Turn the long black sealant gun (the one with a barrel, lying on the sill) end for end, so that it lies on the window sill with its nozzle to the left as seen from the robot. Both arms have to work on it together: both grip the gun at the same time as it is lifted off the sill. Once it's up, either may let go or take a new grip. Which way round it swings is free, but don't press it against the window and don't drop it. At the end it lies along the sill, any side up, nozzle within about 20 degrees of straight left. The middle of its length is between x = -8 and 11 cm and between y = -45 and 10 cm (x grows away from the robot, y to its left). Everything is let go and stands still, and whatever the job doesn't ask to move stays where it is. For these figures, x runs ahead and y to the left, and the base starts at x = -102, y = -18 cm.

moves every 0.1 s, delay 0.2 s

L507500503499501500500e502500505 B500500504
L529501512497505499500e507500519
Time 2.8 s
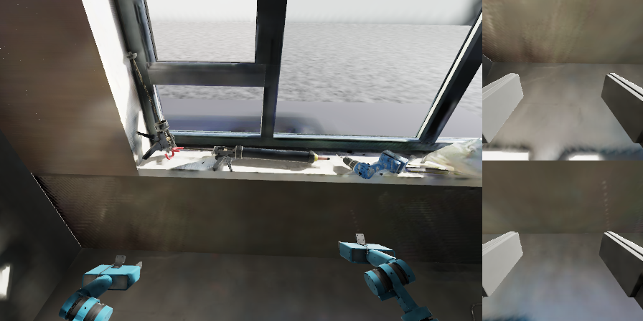C536 R607698383503569572600501495072e611655254 L396708369500568573600501499072e391658239 E500536

L554498523494512499500e513499537
L578491530492518499500e519495554
L597480534492523500500e524489567
L609468532492530503500e528480578
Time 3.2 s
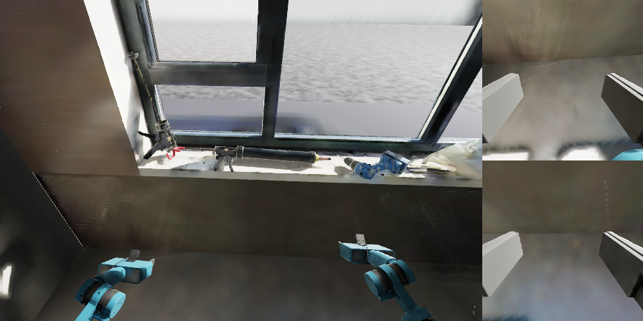C536 R607698383503569572600501495072e611655254 L415708377511575565598501482072e396656254 E500536

L612455524492535507500e531469583
L606444513493539511500e533458584
L593436503495542515500e533447580
L575432495497542519500e533439573
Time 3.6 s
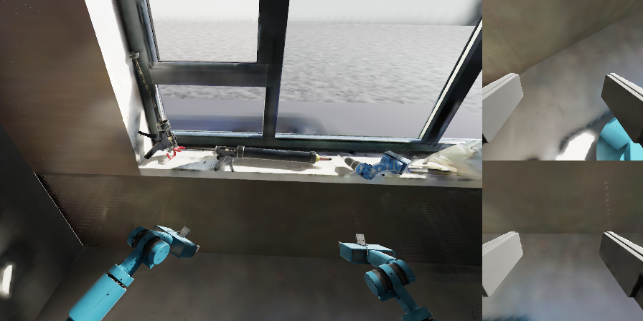C536 R607698383503569572600501495072e611655254 L456695386529584545580504441072e406647282 E500536

L554432489498539521500e532434562
L534436487499535522500e530434549
L518442488500530521500e526439537
L508449489500524519500e522447527
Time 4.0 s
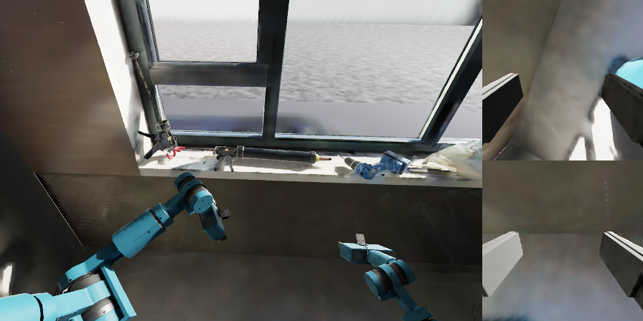C536 R607698383503569572600501495072e611655254 L484669382522595522527516405072e419622311 E500536

L502461492500517515500e517459517
L502477496500509508500e510476509
L502490498500503502500e504491503
L502498498
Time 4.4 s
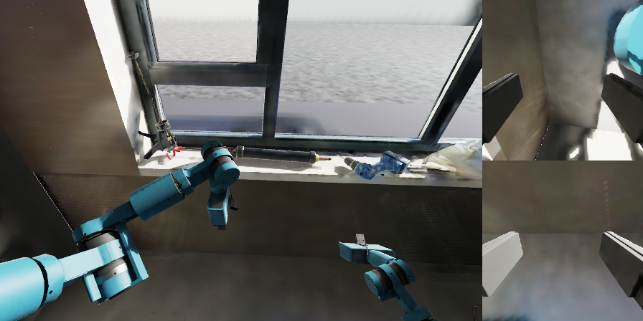C536 R607698383503569572600501495072e611655254 L487650378502599517491517402072e427602322 E500536

L502500498
L503499498
L503499498
L502499498
L502500498
L502500498
L503499498
L503499498
L502499498
L502500498
L503500498
L503499498
R499500500e499500501 L502499498
R495499501499502502500e498500503 L502499498
R489498502499504505500e495499506 L502500497
R484496504499505507500e493499507 L502500498
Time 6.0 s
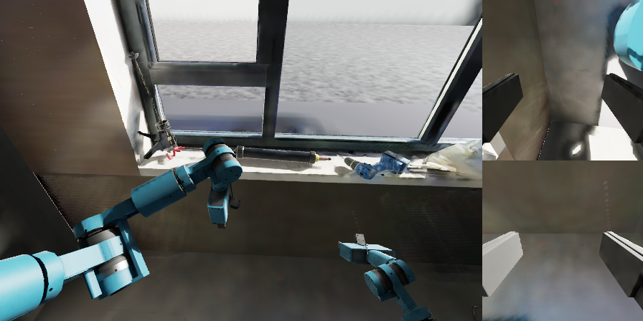C536 R607698383503570572600501494072e610655255 L487649378502599517490517402072e428600323 E500536

R480495504498506509500e491499510 L503499498
R475493505497507511500e488498512 L503499498
R470492505497509513500e486498514 L502499498
R467490505497510514500e485497515 L502499498
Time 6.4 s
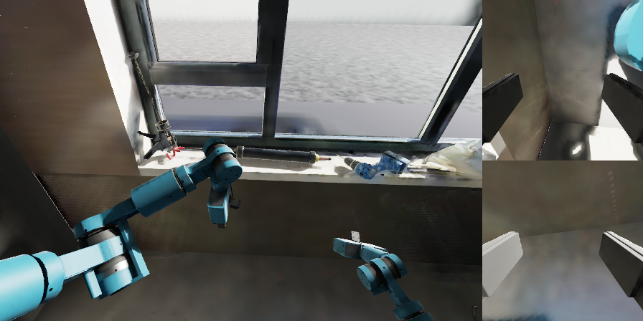C536 R598696385501573569597515483072e606655259 L487649378502599517490517402072e428600323 E500536

R464488504495511514500e484496517 L503500498
R462485504495512514500e482494519 L503500498
R460483504495512515500e481494519 L502499498
R459482502494513515500e480493519 L502499498
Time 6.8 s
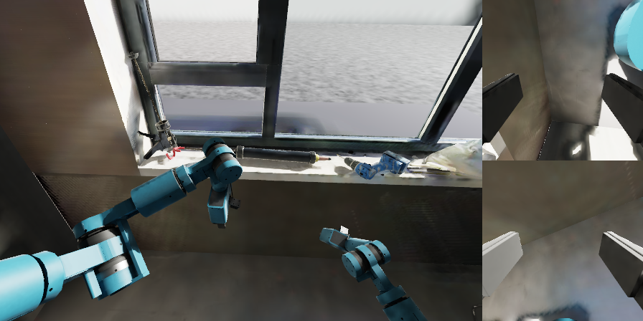C536 R583691386496577564587534464072e599653267 L487649378502599517490517402072e428600323 E500536

R458480501494514515500e479492519 L503500498
R457478500494514515500e479491519 L503500498
R458476498494514514500e479489519 L502499498
R459475497494514513500e479488519 L502499498
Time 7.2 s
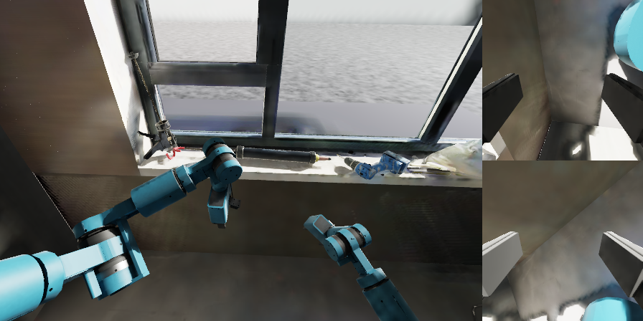C536 R567684386491581558569547445072e592650274 L487649378502599517490517402072e428600323 E500536

R460474495493514512500e478487518 L502499498
R462473493493514511500e478487518 L503499498
R464473492494514510500e480487516 L503500498
R467474491494514509500e481487514 L502500498
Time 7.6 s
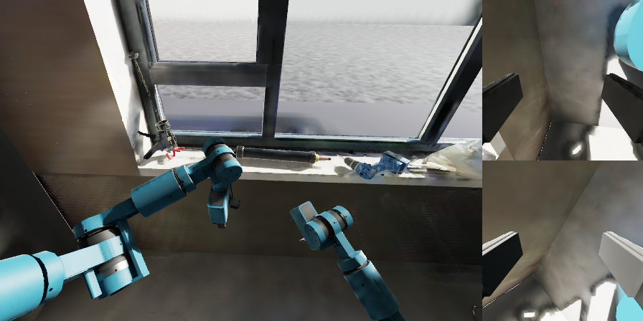C536 R550674384488585551544551426072e582645282 L487649378502599517490517402072e428600323 E500536

R470474491495513509500e481486513 L502499498
R473475491495513508500e482487512 L502499498
R475477490495512506500e483486512 L503499498
R478477490496511505500e485487510 L502500498
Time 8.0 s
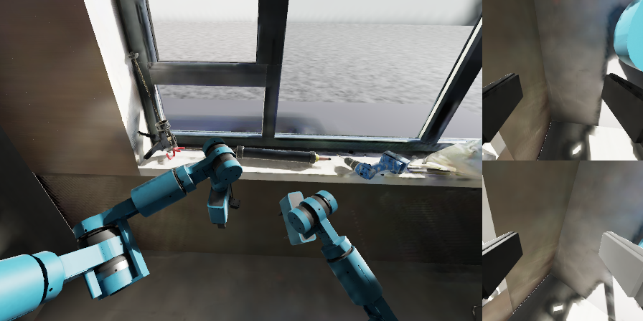C536 R535661379486588545515547413072e573638289 L487649378502599517490517402072e428600323 E500536

R482480490497510504500e486489508
R484482491497508503500e488490507
R487485493498507503500e490491506
R490488494499506503500e492493504
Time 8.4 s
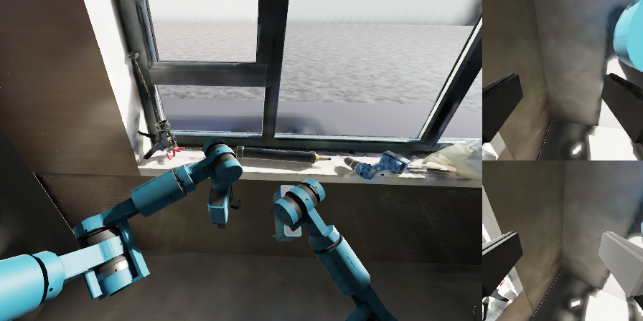C536 R528654375487590542499542409072e568634292 L487649378502599517490517402072e428600323 E500536

R493492495499504502500e494495503
R496495498e496496503
R498498500e499498502
hold
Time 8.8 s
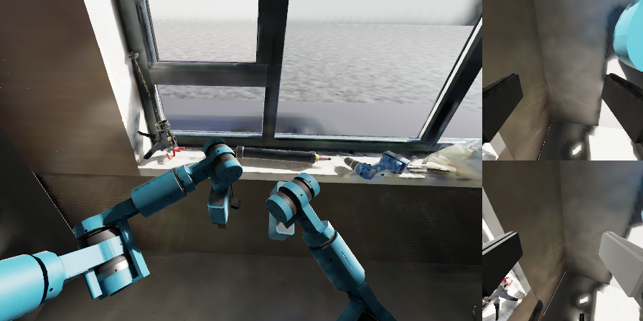C536 R524650373487590541491540409072e565631294 L487649378502599517490517402072e428600323 E500536

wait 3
B505498500
B510497500
B514495500
B517494500
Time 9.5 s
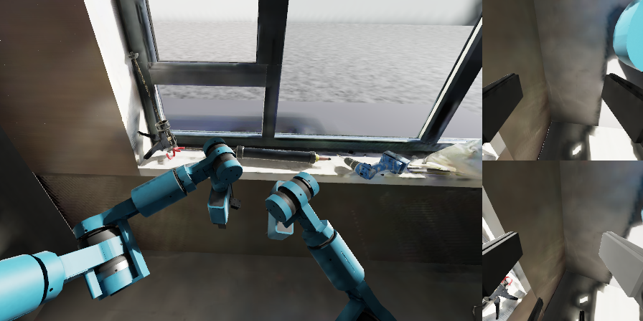C536 R524649373487590541491540409072e565631294 L487649378502599517490517402072e428600323 E500536

B518494500
B518493500
B518493500
B518493500
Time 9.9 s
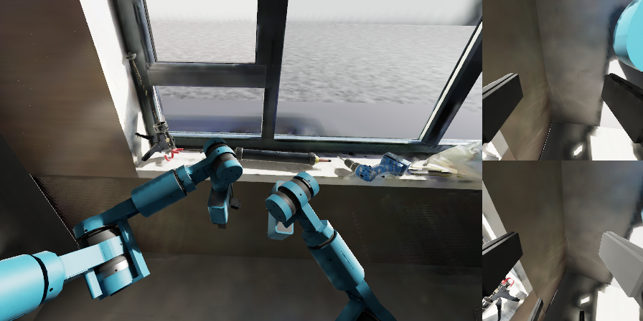C536 R525650373487590541491540409072e566632294 L488650378502599517491517402072e429601323 E500536

B518493500
B518494500
B518494500
B518494500
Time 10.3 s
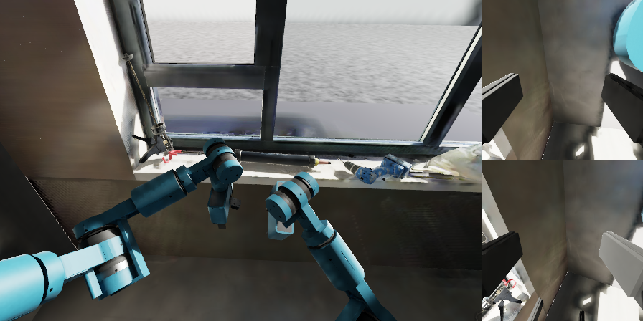C536 R524649374487590541490540409072e565630295 L488649380502599517490517402072e429600325 E500536

B518493500
B518493500
B518493500
B518493500
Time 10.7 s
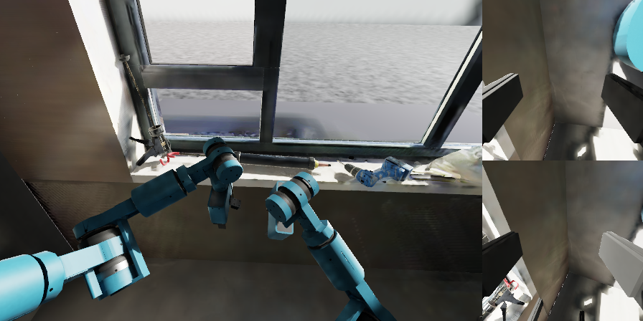C536 R526651376487590541491540409072e567632297 L490651381502599517490517402072e431601326 E500536

B518494500
B518494500
B518494500
B518493500
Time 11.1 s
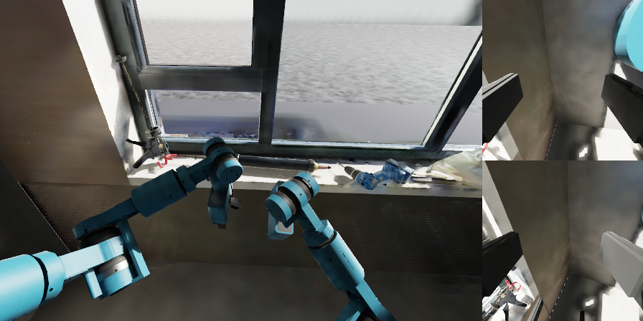C536 R525646372487590541491540409072e566628293 L489646377502599517491517402072e430597322 E500536

B518493500
B518493500
B518493500
B518494500
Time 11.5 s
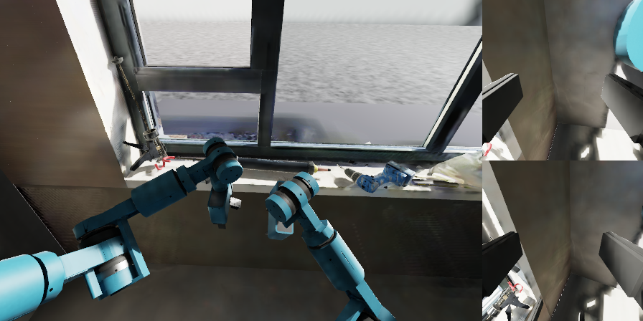C536 R525654372487590541491540409072e566636293 L489654377502599517490517402072e430605322 E500536

B518494500
B518494500
B518493500
B518493500
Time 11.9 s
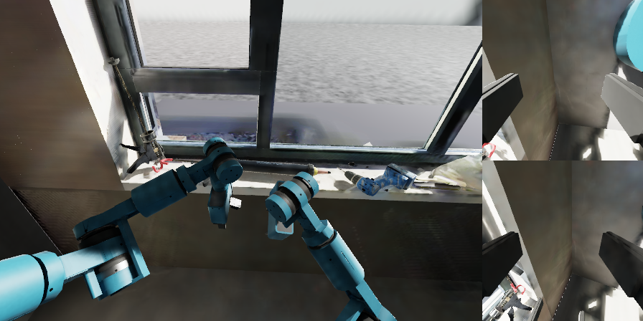C536 R525648373487590541492540409072e567630295 L488648378502599517491517402072e430599323 E500536

B518493500
B518493500
B518493500
B518493500
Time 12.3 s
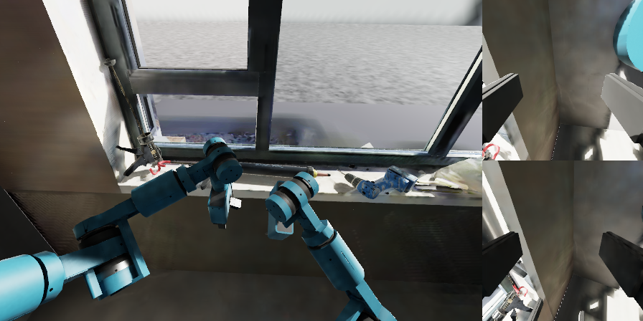C536 R524647371487590541491540409072e565629293 L487647376502599517491517402072e428598321 E500536

B518494500
B518494500
B518494500
B518493500
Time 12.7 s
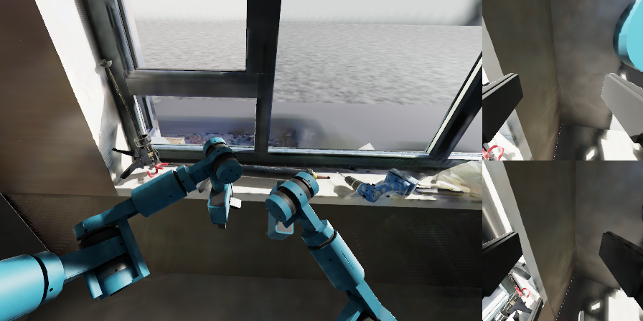C535 R524648374487590541492540409072e566630296 L487648379502599517491517402072e429599323 E500536

B518493500
B518493500
B518493500
B518494500
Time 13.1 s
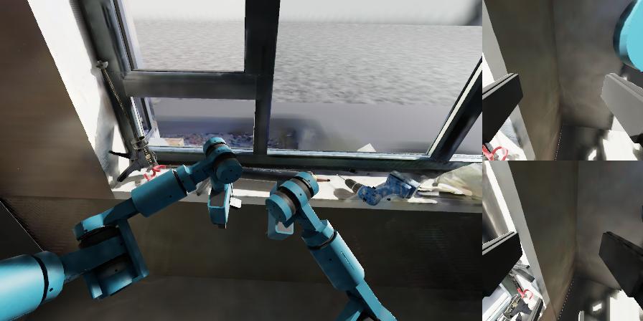C536 R526648375487590541490540409072e567630296 L490648380502599517490517402072e430599325 E500536

B518494500
B518494500
B518493500
B518493500
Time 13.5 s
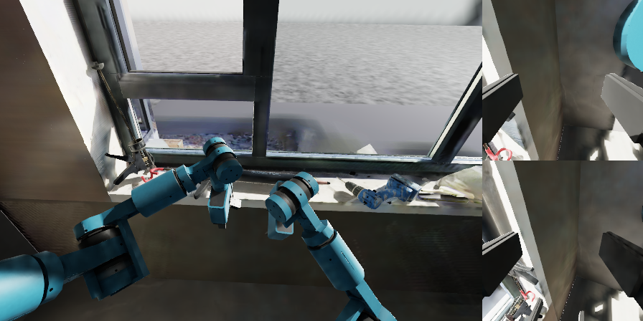C536 R524648372487590541490540409072e565630294 L488648377502599517490517402072e429599323 E500536

B518493500
B518493500
B518494500
B518494500
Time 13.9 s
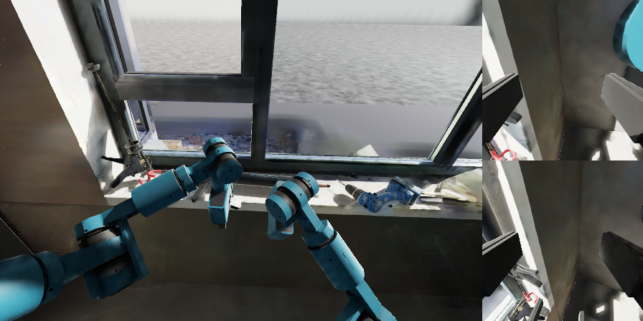C536 R526650373488590541490540409072e566631294 L489650378502599517489517402072e429601324 E500536

B518494500
B518493500
B518493500
B518493500
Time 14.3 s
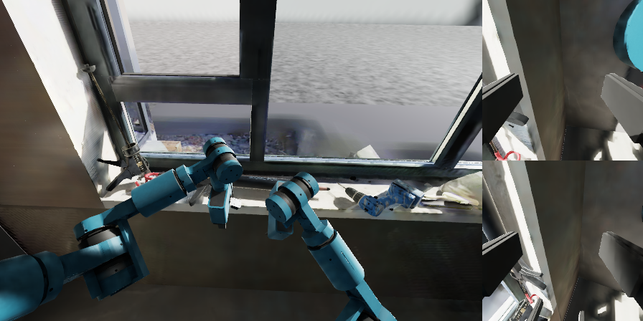C536 R524650372487590541490540409072e565632293 L488650377502599517489517402072e428601323 E500536

B518493500
B518493500
B518494500
B518494500
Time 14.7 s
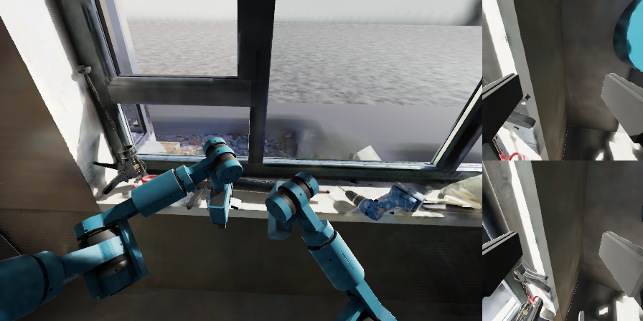C536 R523652371487590541491540409072e564633292 L487652376502599517490517402072e428602321 E500536

B518494500
B518493500
B518493500
B518493500
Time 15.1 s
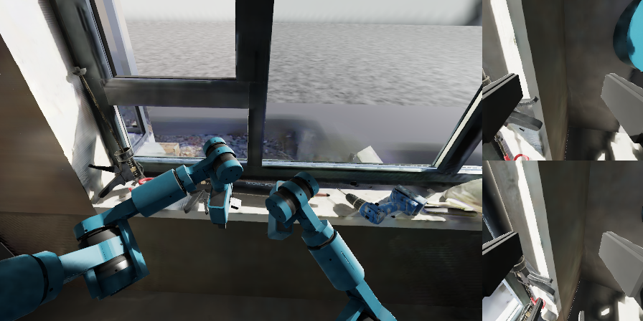C536 R528647374487590541491540409072e569628296 L492647379502599517490517402072e433597325 E500536

B518493500
B518493500
B518494500
B518494500
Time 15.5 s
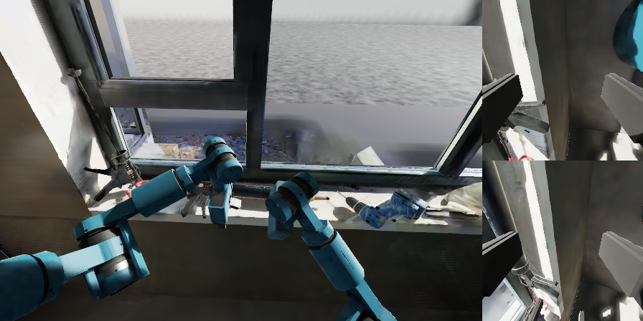C536 R524649373487590541491540409072e565631295 L488649378502599517490517402072e428600324 E500536

B518494500
B518493500
B518493500
B518493500
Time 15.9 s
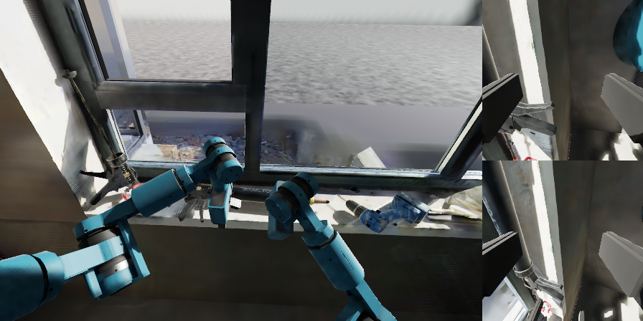C536 R524652371487590541490540409072e564634292 L487652377502599517490517402072e428603322 E500536

B518493500
B518494500
B518494500
B518494500
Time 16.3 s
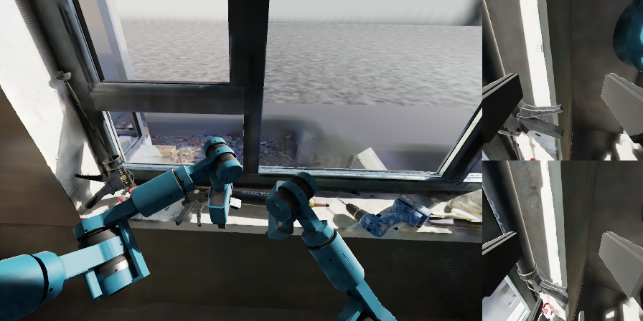C536 R525649375487590541490540409072e565631296 L488649380502599517490517402072e429600325 E500536

B518493500
B518493500
B518493500
B518493500
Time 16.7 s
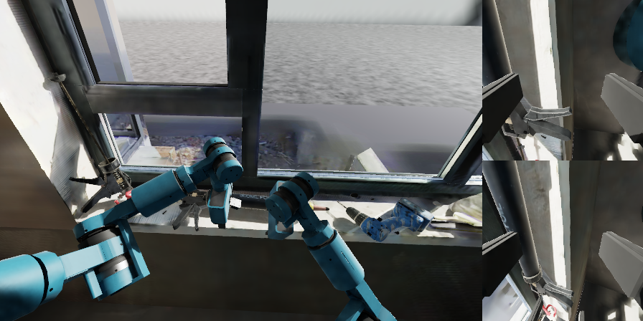C535 R526652377487590541490540409072e567634299 L490652383502599517490517402072e431603328 E500536

B518493500
B518494500
B518494500
B518494500
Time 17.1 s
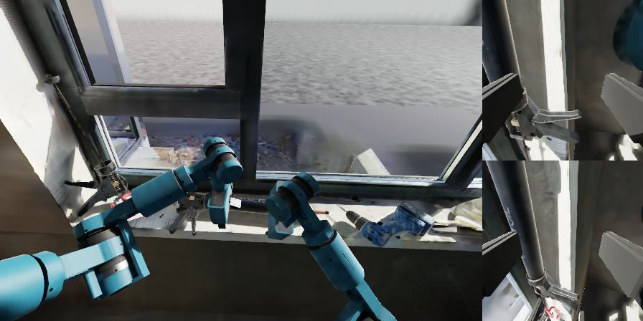C536 R523651372487590541491540409072e564633294 L487651378502599517490517402072e427602323 E500536

B518493500
B518493500
B518493500
B518493500
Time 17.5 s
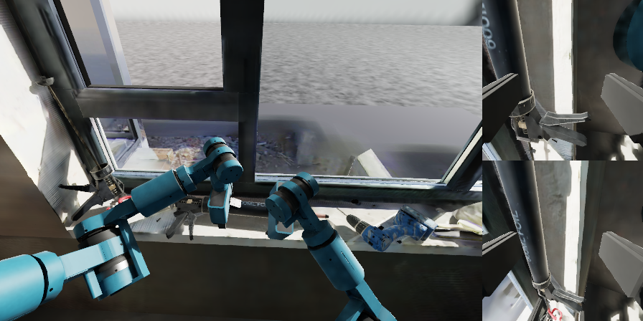C536 R525650375487590541492540409072e566632297 L488650380502599517491517402072e429601324 E500536

B518494500
B518494500
B518494500
B518493500
